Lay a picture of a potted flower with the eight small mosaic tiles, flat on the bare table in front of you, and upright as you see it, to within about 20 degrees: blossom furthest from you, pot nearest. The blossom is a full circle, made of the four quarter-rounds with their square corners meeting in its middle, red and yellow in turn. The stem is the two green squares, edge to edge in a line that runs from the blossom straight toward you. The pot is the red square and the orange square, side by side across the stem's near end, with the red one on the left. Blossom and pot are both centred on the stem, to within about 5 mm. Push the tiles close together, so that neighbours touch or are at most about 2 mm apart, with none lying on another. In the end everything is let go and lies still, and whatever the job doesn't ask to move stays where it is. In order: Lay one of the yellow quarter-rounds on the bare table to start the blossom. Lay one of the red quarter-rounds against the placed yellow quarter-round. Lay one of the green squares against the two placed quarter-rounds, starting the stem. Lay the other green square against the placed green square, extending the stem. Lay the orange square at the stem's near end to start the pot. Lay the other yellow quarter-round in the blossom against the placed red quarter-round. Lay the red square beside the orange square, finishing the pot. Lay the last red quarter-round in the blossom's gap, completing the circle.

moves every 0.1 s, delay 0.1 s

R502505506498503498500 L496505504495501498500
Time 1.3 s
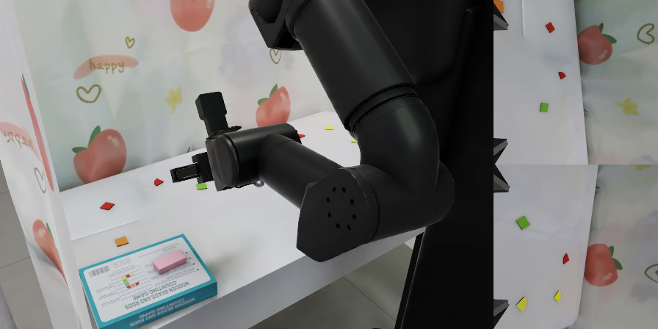C531 R576633528444560557571499571106e658569437 L480629462460557572588504546107e542571355

R503509512495507496500 L492511507491502495500
R503511521494510495488e492522520 L485511515489504494488e455530516
R503513526493511494488e491527528 L479514517486504494488e444535525
R504514528493510494480 L474512520485505496479
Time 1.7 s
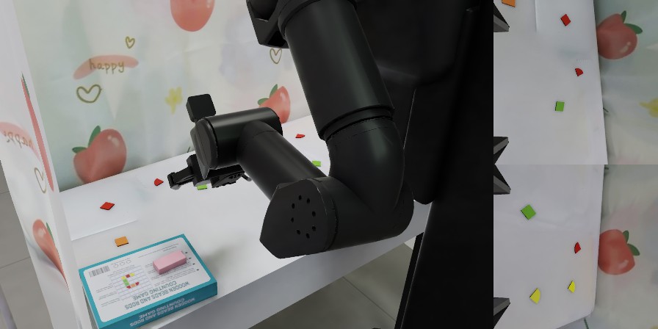C531 R579640534458571557579499561097e654575441 L477638464470574560591502542098e531579361

R503514529493511495487 L474513522486504495486
R503515529492511495481e473529529 L477514524487504495481
R503514530492511496487e474527534 L477514524486504495487
R505514531492511495481 L478515523485505494480
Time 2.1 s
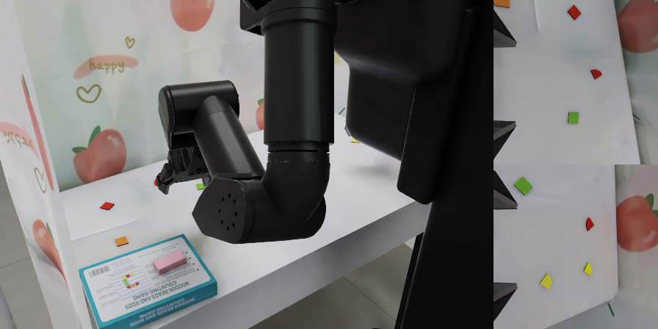C531 R582647543473581552588499548075e644586452 L469646470481589542593503536075e510589378

R504516529491512496487 L476514523486504494486
R501514528491512497480e465519534 L477514521485504495480
R502513526491512497486e468515535 L472516514481503495487e417469546
R503510524491512498481 L470515512479503494481e423463556
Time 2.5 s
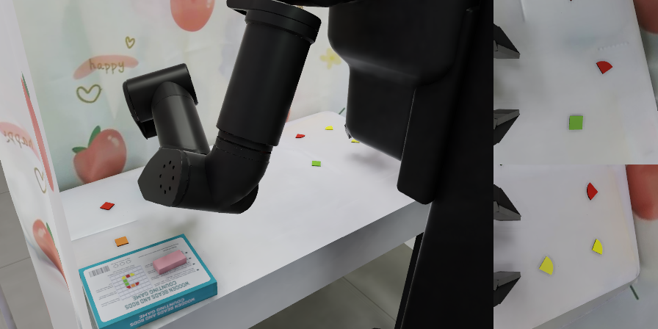C531 R584654553487589543595498533053e630594464 L466653477493596526595499530053e488587396

R501509520490512499487 L467511512478503495487e435460562
R499507517490512499492 L468505511484502499491e458467554
R501506515490512499500 L480502512489502499500
R501506512489511500500 L488504509494501499500
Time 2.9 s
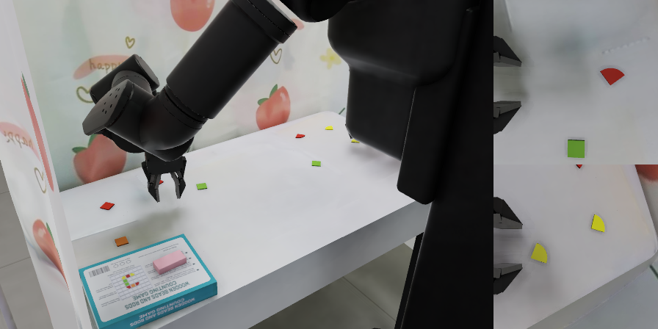C531 R585658559496595530599499516040e619597476 L457658479500600501596500527040e469576413

R501506511489511500500 L492504510
R500505512489512500500 L493506507e489487508
R500505511490511500500 L494506506e489486507
R499502508494507501500 L491503501
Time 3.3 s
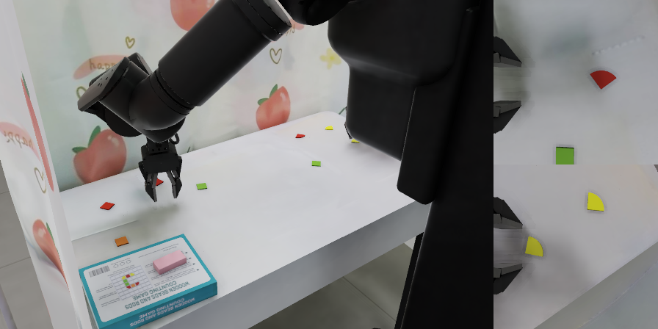C531 R587661562501599515600499500040e613596486 L454661483501600500596499527039e466572420

R499502506495506501500 L494502502
R500503505494506501500e502497515 L496504502
R499503506494507502500e504497517 L496504503e494491506
R502502505496505500500 L498503504e493490505
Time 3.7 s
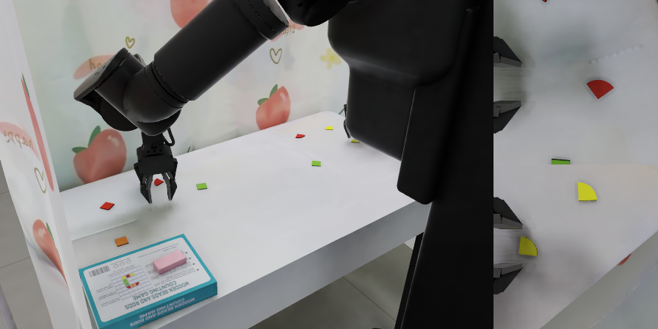C531 R587662564501600507600500491040e612595492 L453662484501600501596499527039e465570421

R499502504495504500500 L493502501
R499502505494506501500e506496515 L495503502
R498501505496504502500e513497511 L497503502
R503501502 L500501502
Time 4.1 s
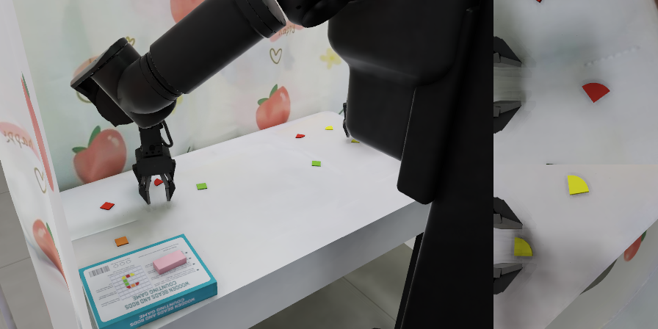C531 R586663566499600500599501484040e613594497 L451663484500600500596500527039e463567423

R502502498 Le497495501
R501501499 Le497496501
L496500499
L498500499
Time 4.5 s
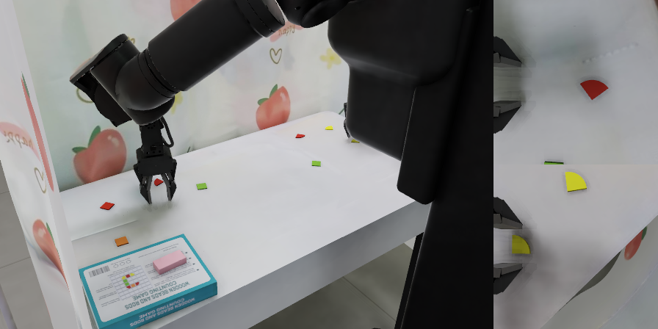C531 R587663565500600500599500485040e614594498 L451663485499600500596501526039e463567424

hold
hold
hold
hold
